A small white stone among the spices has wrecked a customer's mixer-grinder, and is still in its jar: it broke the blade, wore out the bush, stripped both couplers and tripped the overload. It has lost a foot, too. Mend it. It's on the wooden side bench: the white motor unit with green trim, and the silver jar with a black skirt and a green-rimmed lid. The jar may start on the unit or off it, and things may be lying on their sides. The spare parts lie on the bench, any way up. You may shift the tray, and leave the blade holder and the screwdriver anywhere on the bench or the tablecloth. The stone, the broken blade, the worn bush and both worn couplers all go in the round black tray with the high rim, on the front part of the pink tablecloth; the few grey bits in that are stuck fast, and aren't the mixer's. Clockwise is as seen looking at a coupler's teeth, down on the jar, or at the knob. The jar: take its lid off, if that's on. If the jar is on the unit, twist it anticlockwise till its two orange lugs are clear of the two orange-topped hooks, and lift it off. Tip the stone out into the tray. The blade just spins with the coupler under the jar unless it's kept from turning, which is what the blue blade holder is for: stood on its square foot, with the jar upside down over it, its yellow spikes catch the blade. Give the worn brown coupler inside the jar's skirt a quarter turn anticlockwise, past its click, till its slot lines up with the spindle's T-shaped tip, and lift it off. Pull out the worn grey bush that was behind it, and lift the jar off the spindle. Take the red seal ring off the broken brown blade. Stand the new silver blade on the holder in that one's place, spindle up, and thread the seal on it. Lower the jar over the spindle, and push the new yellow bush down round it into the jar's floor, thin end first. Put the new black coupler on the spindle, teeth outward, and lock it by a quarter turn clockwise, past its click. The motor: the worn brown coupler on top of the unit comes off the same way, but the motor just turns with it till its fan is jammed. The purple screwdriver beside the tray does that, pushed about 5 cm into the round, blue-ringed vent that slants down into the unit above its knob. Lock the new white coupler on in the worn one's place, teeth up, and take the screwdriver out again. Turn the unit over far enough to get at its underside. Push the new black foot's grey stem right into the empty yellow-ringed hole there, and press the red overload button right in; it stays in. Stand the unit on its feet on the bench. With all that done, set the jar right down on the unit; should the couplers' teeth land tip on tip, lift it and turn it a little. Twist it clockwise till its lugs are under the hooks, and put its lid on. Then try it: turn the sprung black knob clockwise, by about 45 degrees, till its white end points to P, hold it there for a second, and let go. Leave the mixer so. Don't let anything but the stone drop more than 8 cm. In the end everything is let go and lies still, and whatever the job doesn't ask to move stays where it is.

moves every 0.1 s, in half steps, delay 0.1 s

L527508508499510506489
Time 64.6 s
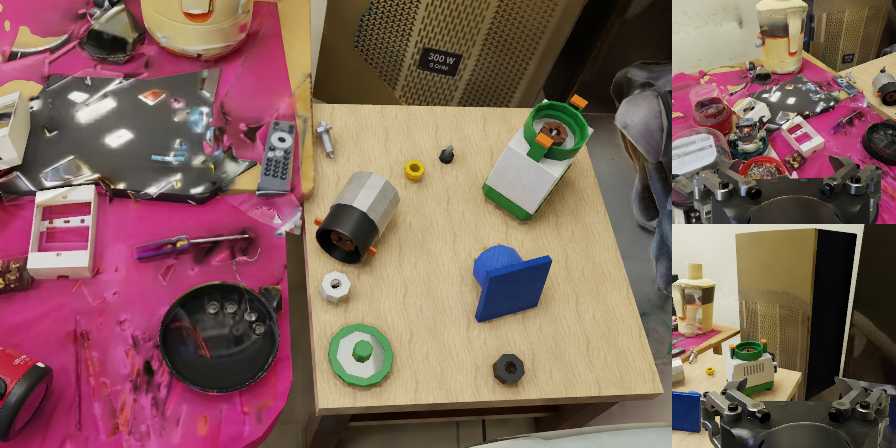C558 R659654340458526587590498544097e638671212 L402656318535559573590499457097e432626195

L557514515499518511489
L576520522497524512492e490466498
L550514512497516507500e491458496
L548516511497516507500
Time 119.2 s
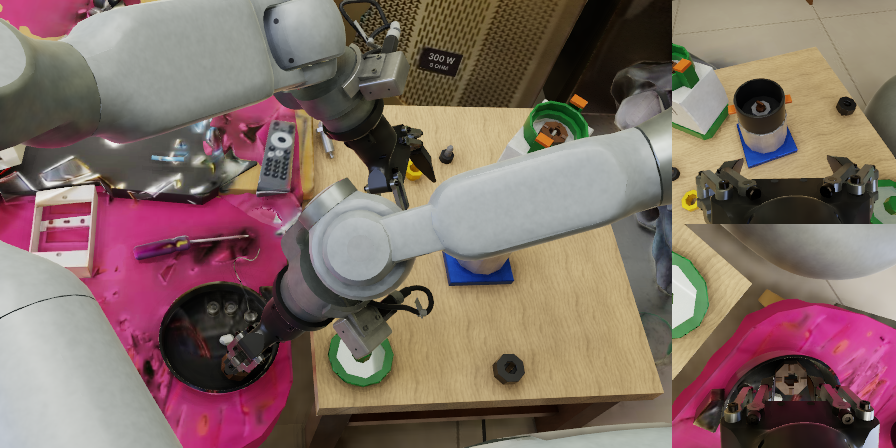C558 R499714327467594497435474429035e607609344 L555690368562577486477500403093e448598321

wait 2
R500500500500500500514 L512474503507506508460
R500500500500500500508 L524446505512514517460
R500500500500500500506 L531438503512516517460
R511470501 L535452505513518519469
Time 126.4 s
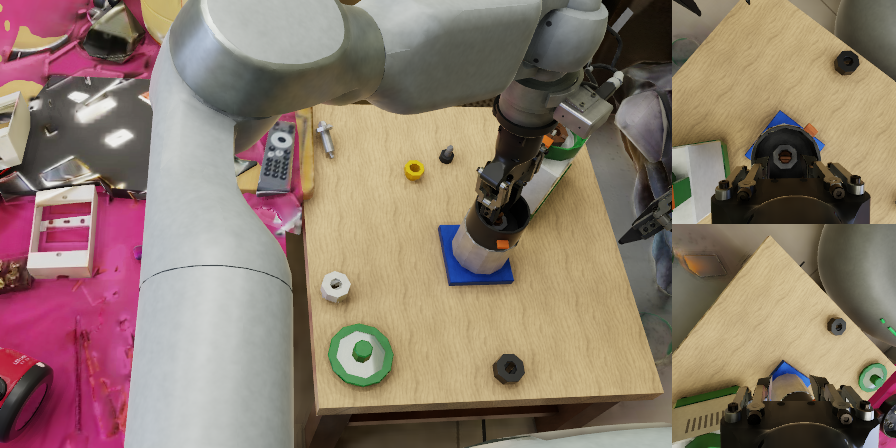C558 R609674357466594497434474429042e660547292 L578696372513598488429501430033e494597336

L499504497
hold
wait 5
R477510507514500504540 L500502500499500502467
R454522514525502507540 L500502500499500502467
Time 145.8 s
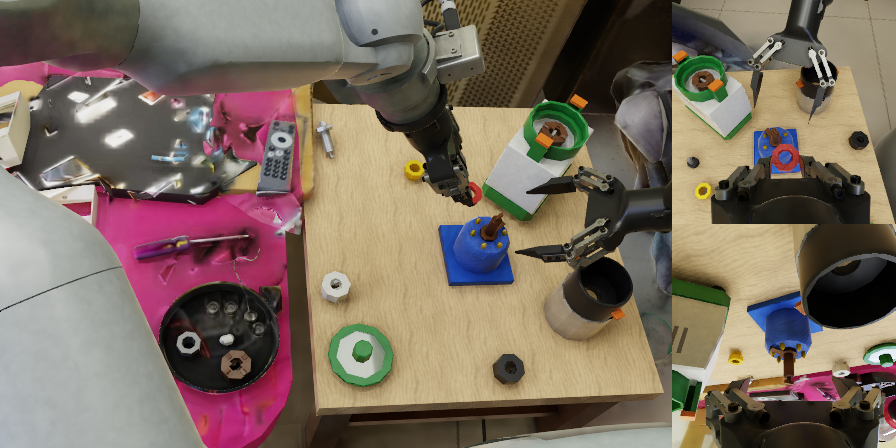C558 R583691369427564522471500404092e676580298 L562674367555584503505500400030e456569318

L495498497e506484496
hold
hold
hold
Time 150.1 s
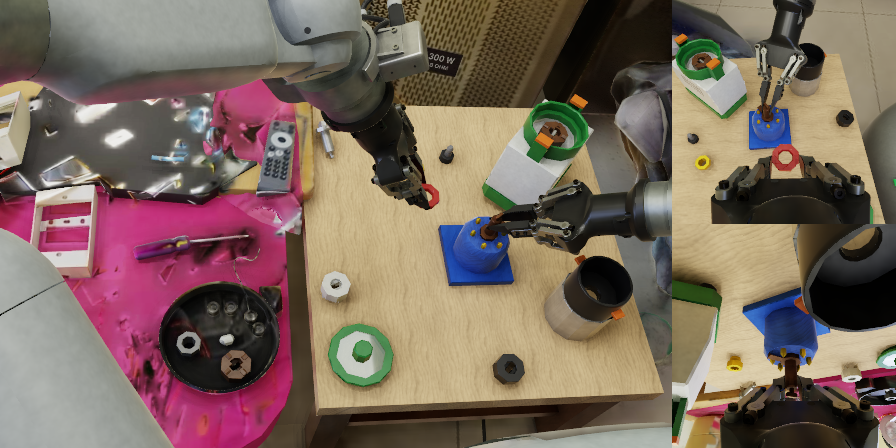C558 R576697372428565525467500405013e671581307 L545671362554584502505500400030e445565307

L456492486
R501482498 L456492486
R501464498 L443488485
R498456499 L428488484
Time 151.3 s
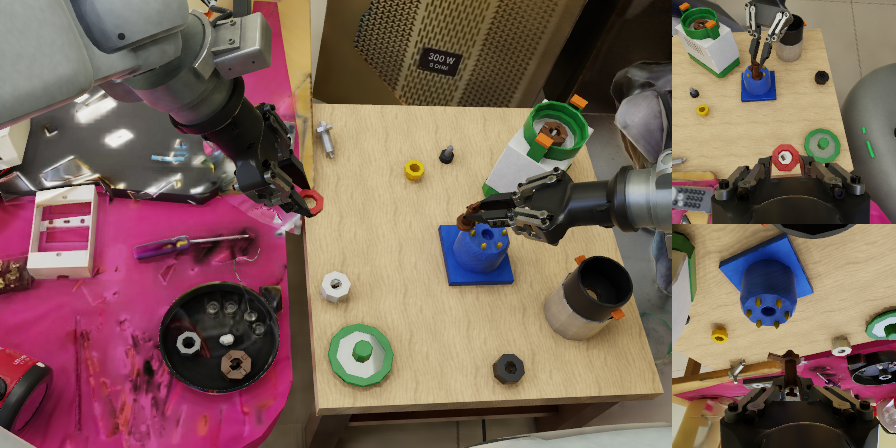C558 R560687367428564526466500406013e668576308 L509664352554584502504500400030e424568281

R448498474 L455492492
R450500475 L455492492
R438502476 L440488488
R423502467 L429486487e469536444
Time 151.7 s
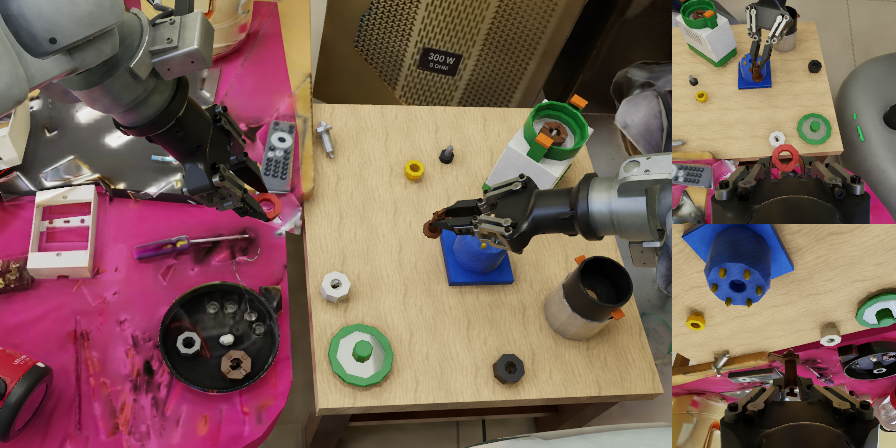C558 R551687364428564526466500406013e664576313 L500663350554584502504499400030e419571273

R447500476 L454490494e479528464
R449502477 L485494504
R440504477 L497494505
R424506465 L499496506
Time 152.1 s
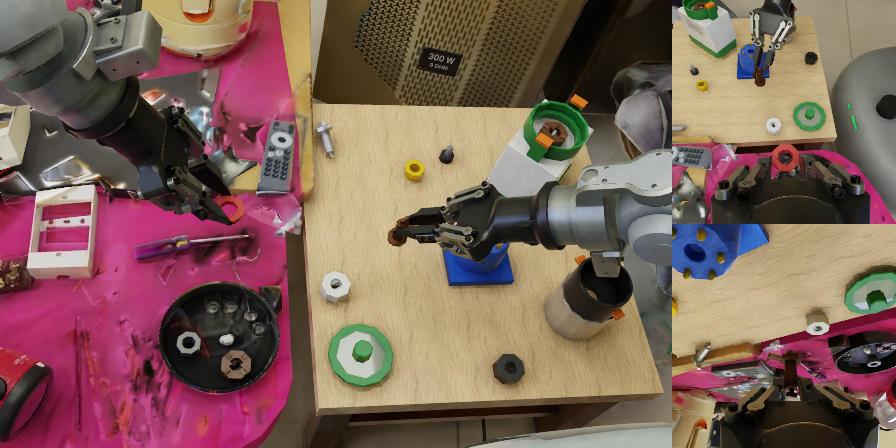C558 R540688361428564526466500406013e657576320 L495662348554584502505499400030e416575268

R448502474 L499496506
R450504475 L499496506
R440506477 L500496504
R425506467 L500496504
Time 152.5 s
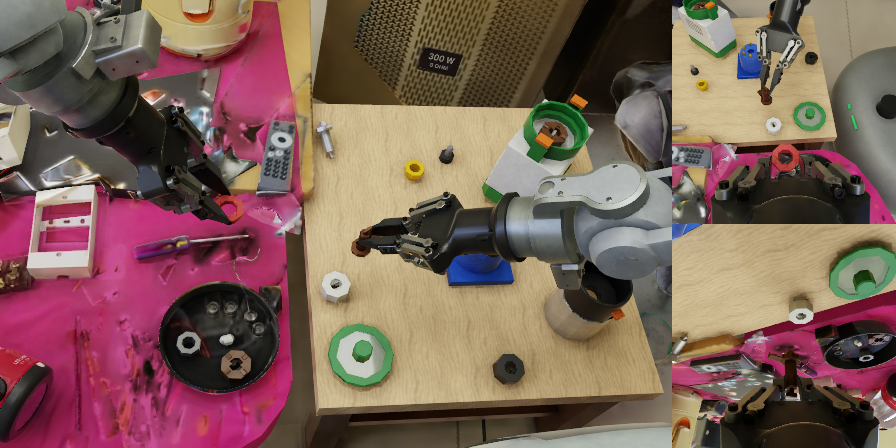C558 R529689357428564526466500406013e649578326 L495662348554584502505499400030e416575268

R449502477 L500496504
R449504477 L500496504
R440508477 L500496504
R426508470 L500498504
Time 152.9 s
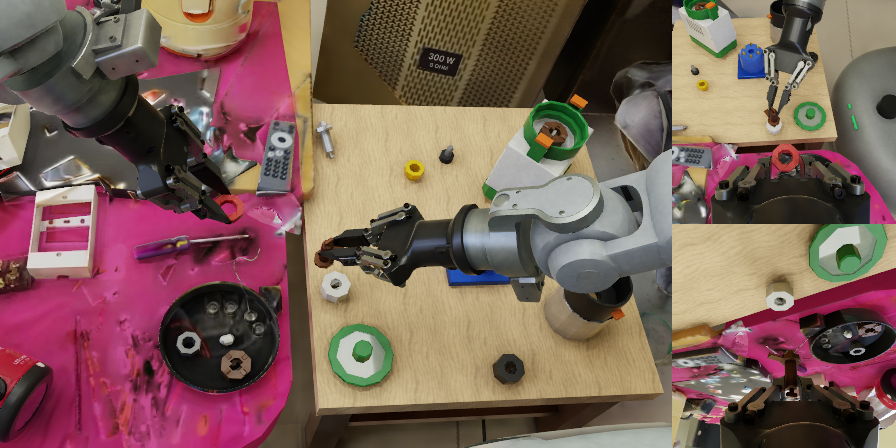C558 R517690353428564526466500406013e640580332 L495662348554584502505499400030e416575268

R450504479 L500498504
R450506479
R441512479
R428512471
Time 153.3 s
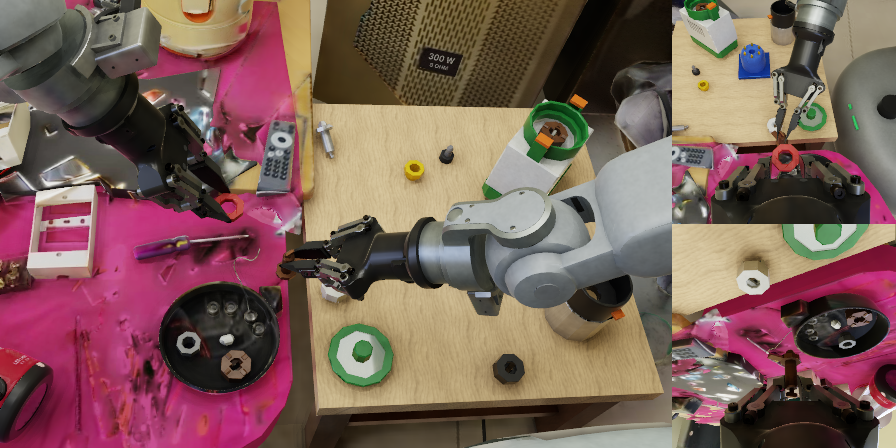C558 R506692349428564526466500406013e630583337 L495662349554584502505500400030e416575268

R451506482
R451510482e466532515
R442516482e459544518
R427516473
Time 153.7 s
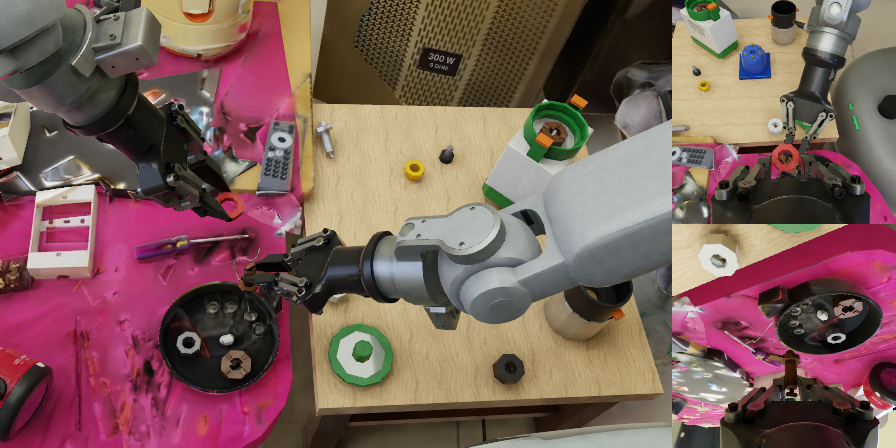C558 R494695345428565525467500406013e620589341 L495662349554584502505500400030e416575268

R450508484
R466524487
R473536492e486556507
R473538487e490566507
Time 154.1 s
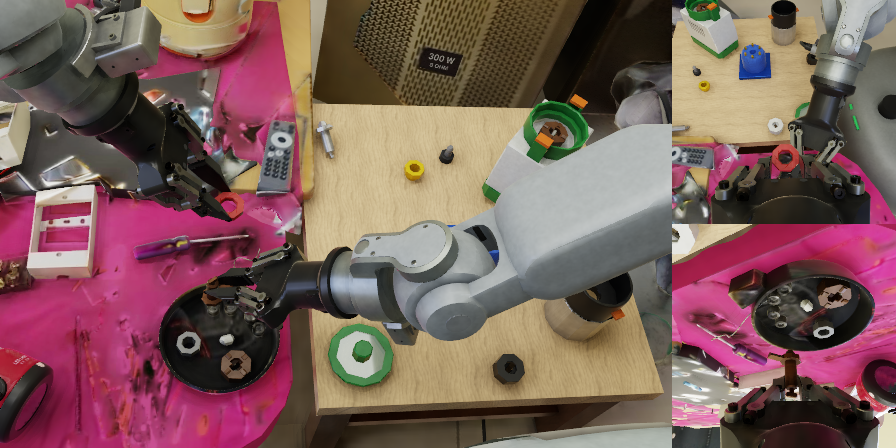C558 R488699343428565525467500405013e614596343 L495662349554584502505500400030e416575268

R477526492500498500490
R487520499
R496520500e507538499
R500522500e514542498
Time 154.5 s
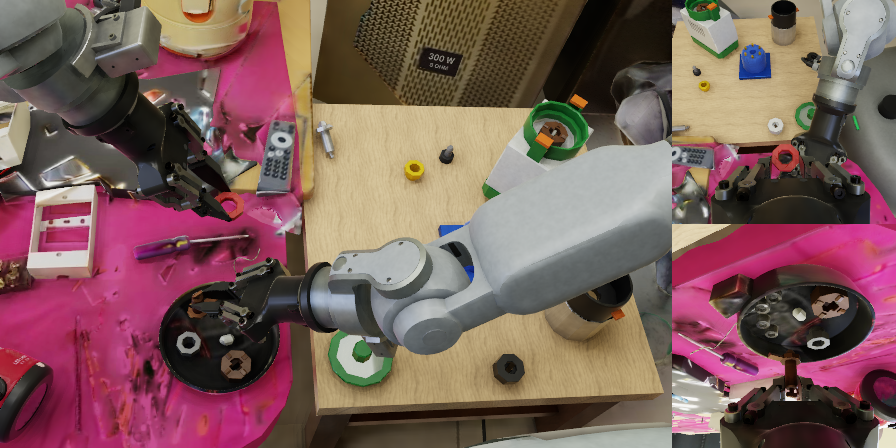C558 R485705341428565524469500405013e612605344 L495662349554584502505500400030e416575268

R501516503
R500510504
R501510503
R502512501e508522497
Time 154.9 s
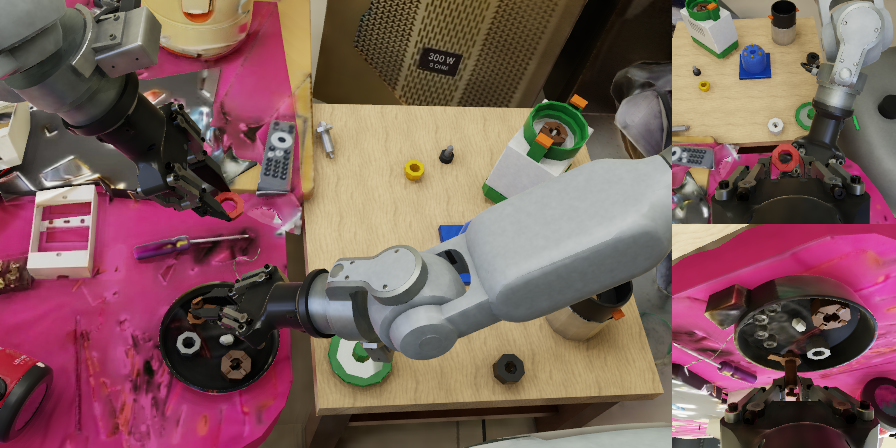C558 R484707342428565524468500405013e614610344 L495662349554584502505500400030e416575268

R503514499e508524497
R502508501
R500502504
hold
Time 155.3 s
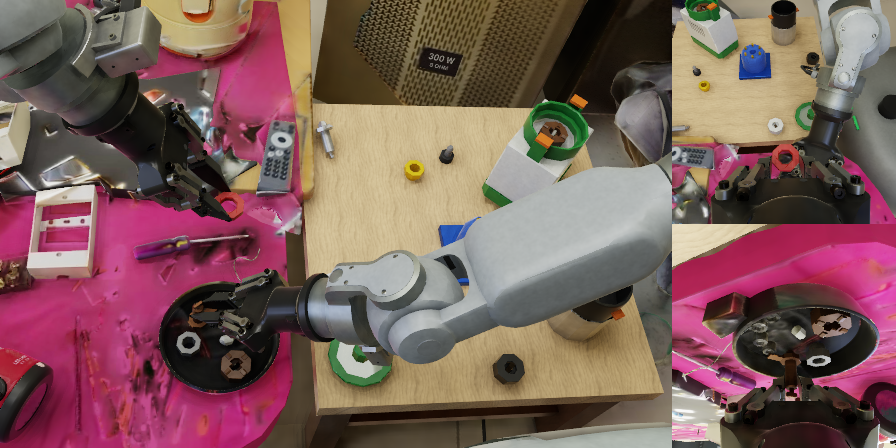C558 R485709342428565524468500405013e614612344 L495662349554584502505500400030e416575268

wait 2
R499500502500500500514
R499500502500500500513
R500500500500500500511
hold
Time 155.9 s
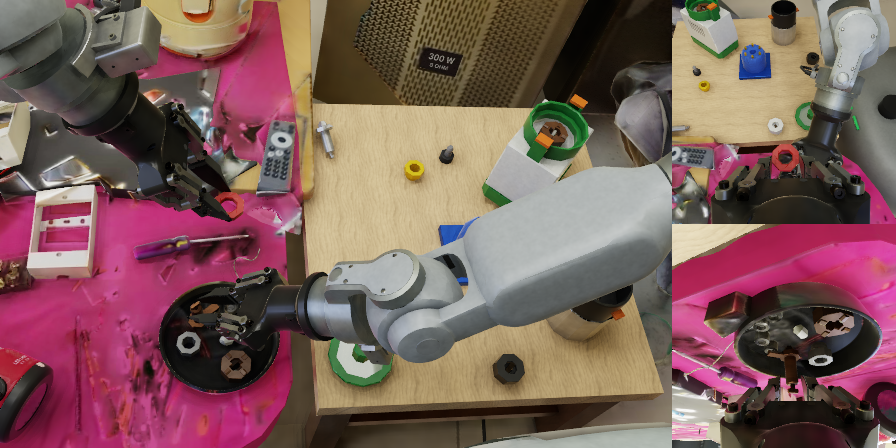C558 R485709342428565524468500405025e615612344 L495662349554584502505500400030e416575268

hold
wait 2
R517486492
R534472489
R543462487
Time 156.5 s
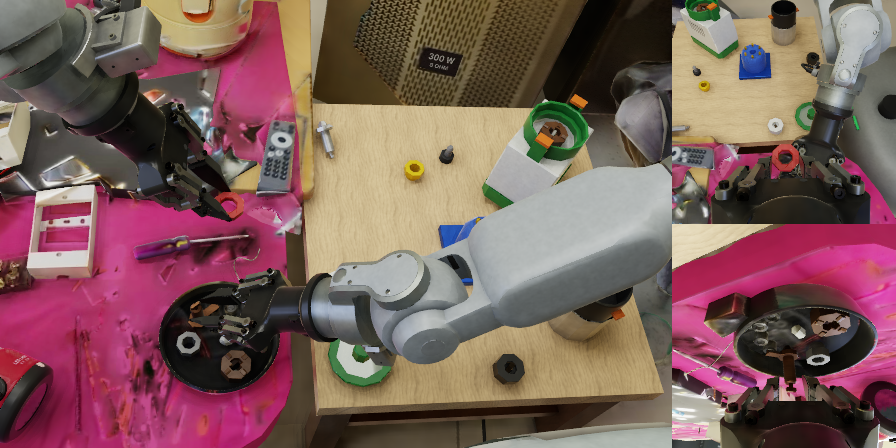C558 R487706341427564524468500405025e617611343 L495662349554584502505500400030e416575268

R543464487
R529480489465532510500
R512496497431562521500
R500496500421572528500
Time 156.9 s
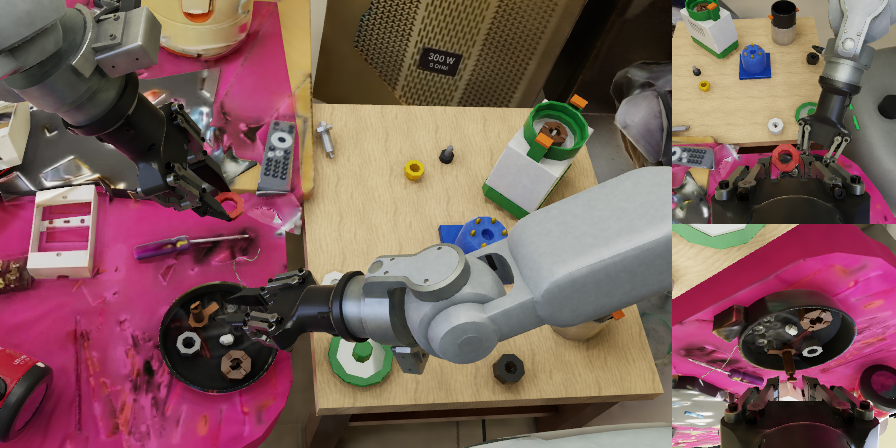C558 R493703338429566524449475418025e626612341 L495662349554584502505500400030e416575268

R497490505423572528500
R497492505420572529500e525546483
R499492506420572529500e518536484
R501494507424572527500
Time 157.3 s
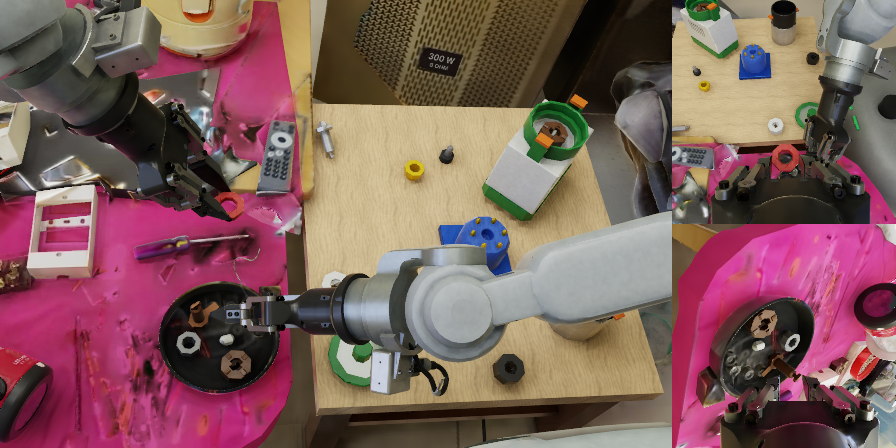C558 R493702339428565523431430482025e633627336 L495662349554584502505500400030e416575268

R500498504422572526500
R497492503420572529500e510532483
R497490507423572528500e503500499
R503498508422572526500
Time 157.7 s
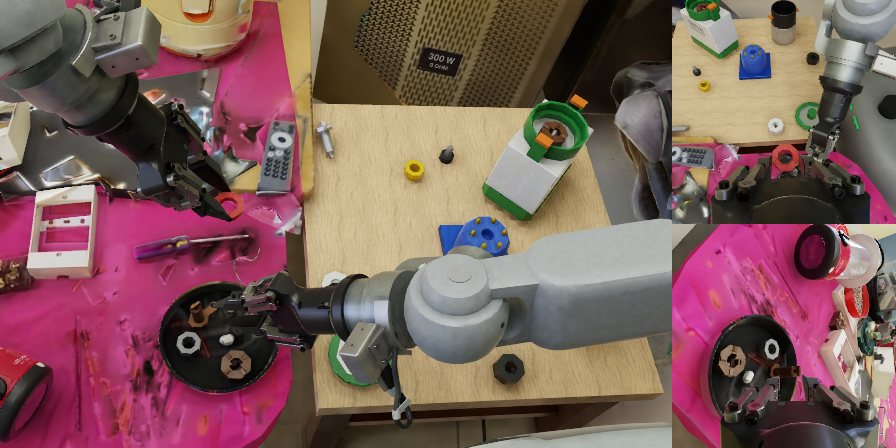C558 R493701339427565523461433563025e636635332 L495662349554584502505500400030e416575268

R503502503419574527500
R502500505418576526500
R504500506413580526500
R518482533443568522500
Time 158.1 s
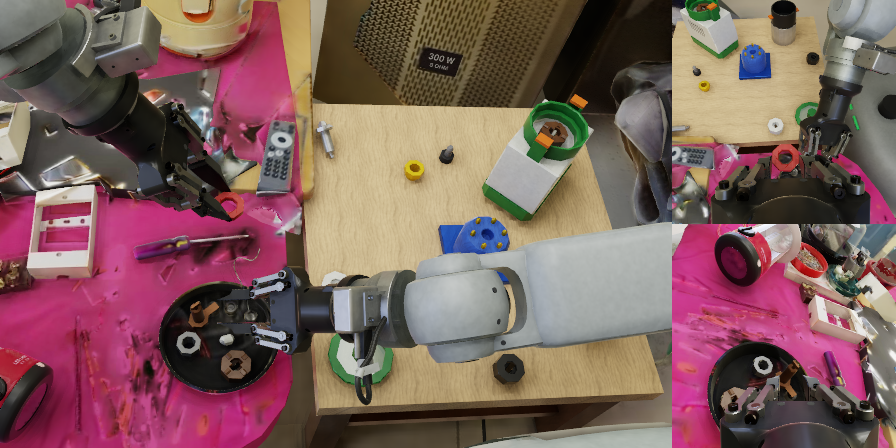C558 R492701339427564523502468595025e636635332 L495662349554584502505500400030e416575268

R534466560474556514500e514478502
R536466565495538506500e516474503
R535474562502528505500
R527486546500522504500
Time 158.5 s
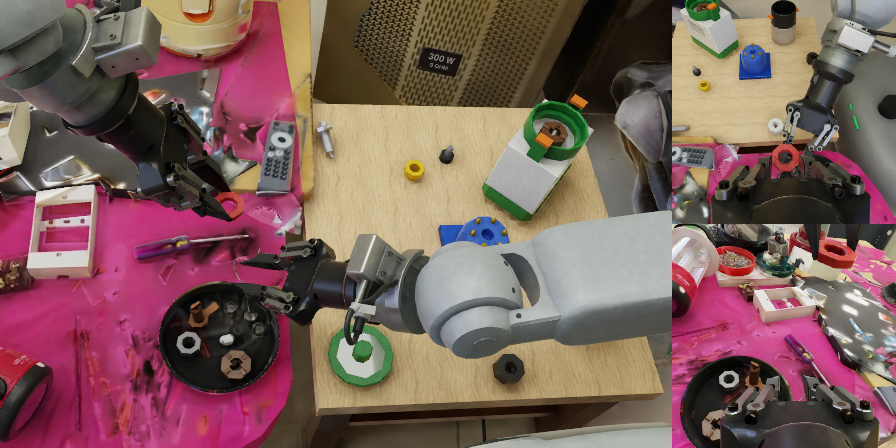C558 R499695351432562539535480592025e638632332 L495662349554584502505500400030e416575268

R529492551500522504500e508474506
R530494558501524507500e506464511
R535502558503522503500
R538512555500522504500
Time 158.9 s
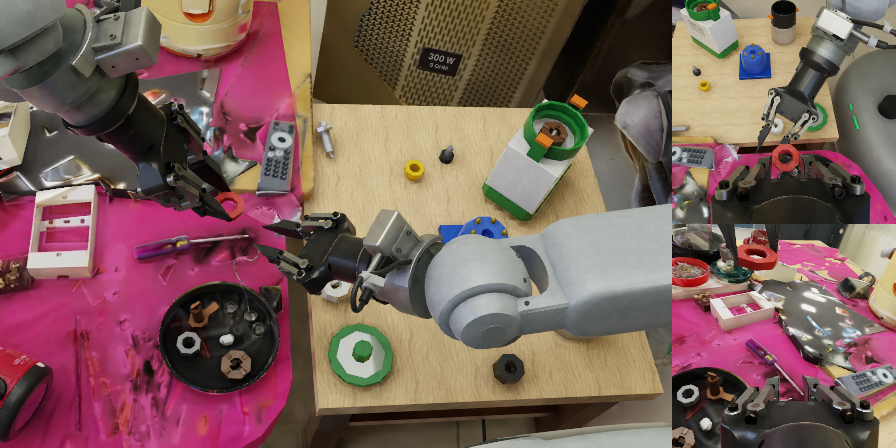C558 R505693362436559550550482585025e640629333 L495662349554584502505500400030e416575268

R537510563501524507500e505480504
R538510566501524507500e499468511
R537514563503522503500
R537520559502522505500
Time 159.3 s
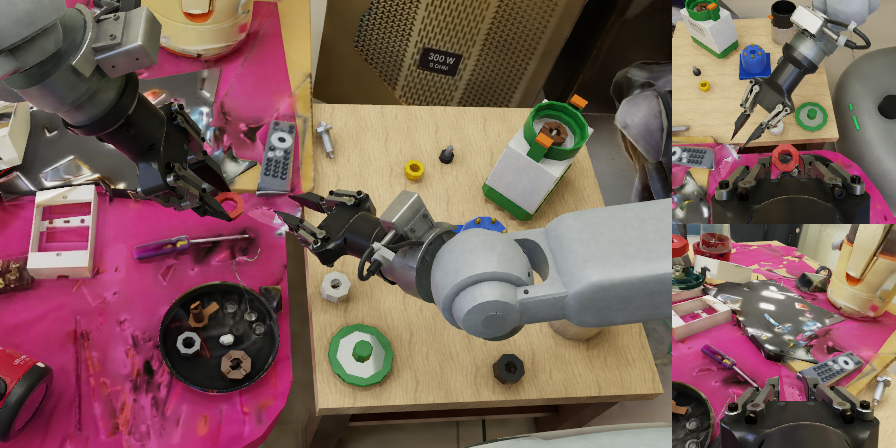C558 R512694375442555561564484575025e641626333 L495662349554584502505500400030e416575268

R534516560503522508500e492488507
R537518563505524509500e488480512
R537524563503524508500
R533530553501520507500
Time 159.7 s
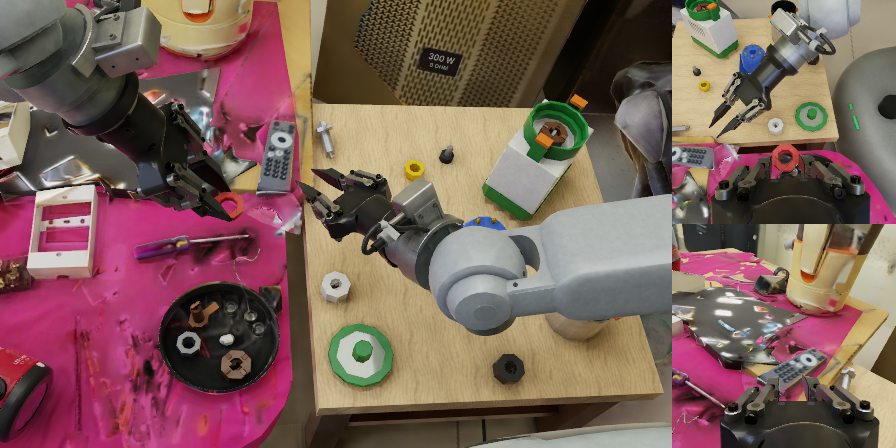C558 R519698388451549572578488561025e639626334 L495662349554584502505500400030e416575268

R531530556505522509500e481500509
R529528555506522511500e471494515
R527534546504518506500
R518524528501510503500
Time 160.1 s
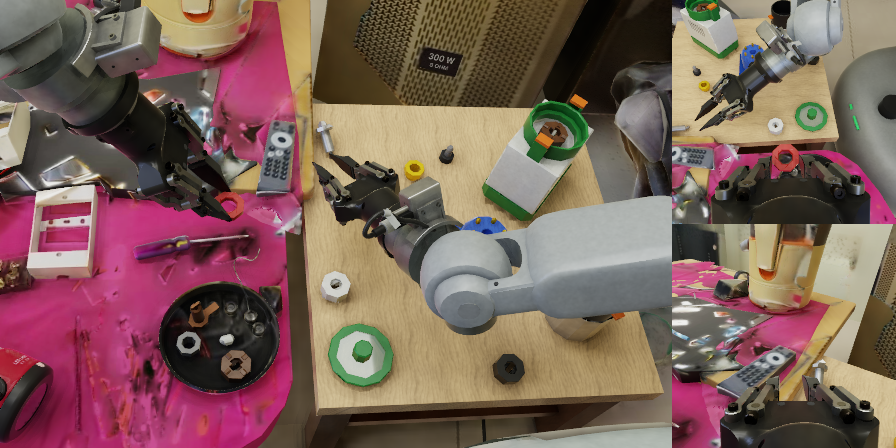C558 R524703398457543579586492550025e636626335 L495662349554584502505500400030e416575268

R512522521501508503500e474490512
R510522520502510505500e466484517
R510524520504508502500
R509522515504506502500
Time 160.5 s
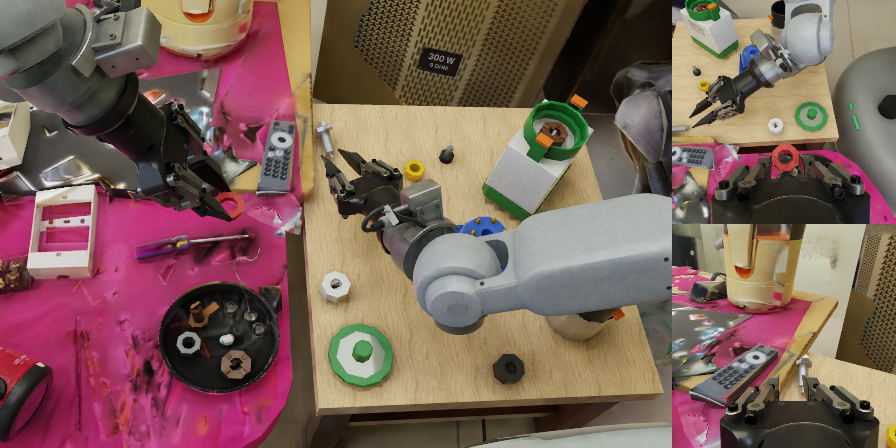C558 R527707403461541583590495544025e631625337 L495662349554584502505500400030e416575268

R509516513503506503500e472486513
R507514510501506503500e466474517
R503510508
R502512505500502500500
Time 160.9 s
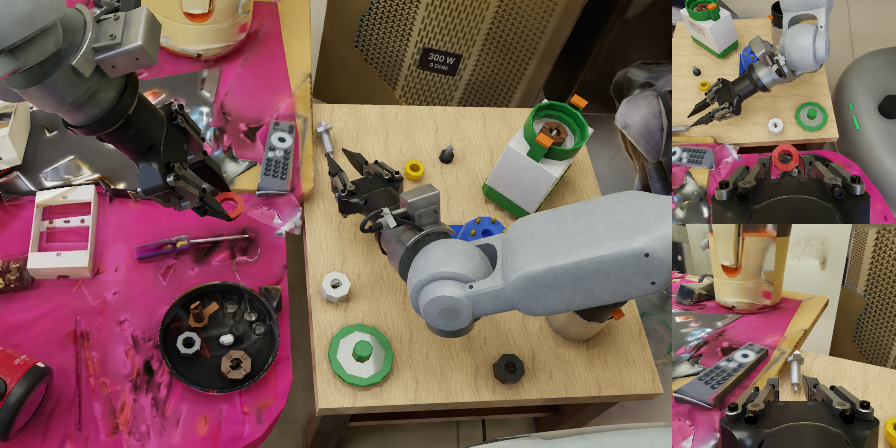C558 R528709404463539584591496541025e627624339 L495662349554584502505500400030e416575268

R506510507502504501500e475486511
R504510506501504503500e470482513
R500508504
R501506503
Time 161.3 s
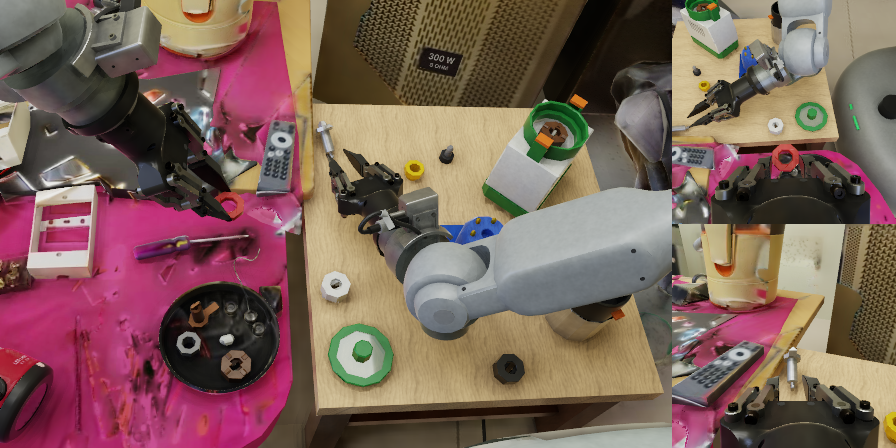C558 R529711406465538585592498539025e624622340 L495662349554584502505500400030e416575268

hold
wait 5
R497506516500504500500
R492512527500508500500
R489512528500506500500
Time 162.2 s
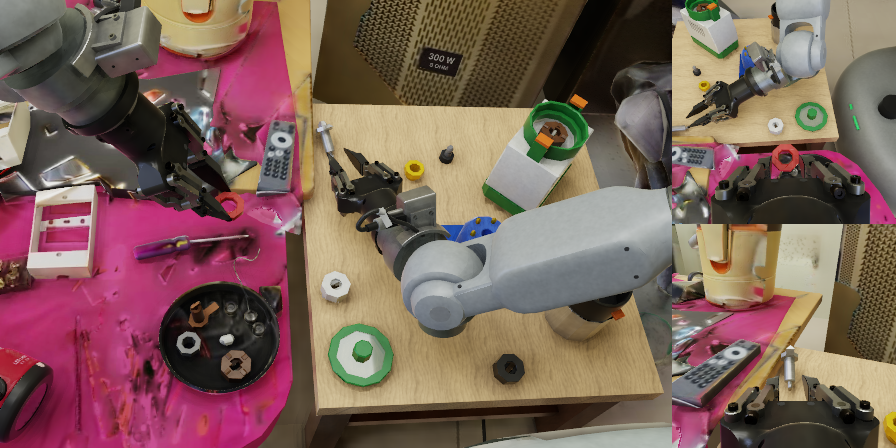C558 R528712409467538586593497536025e621623341 L495662349554584502505500400030e416575268

R491508520500504500500
R494506517e478498505
R492506512e480496506
R492504512
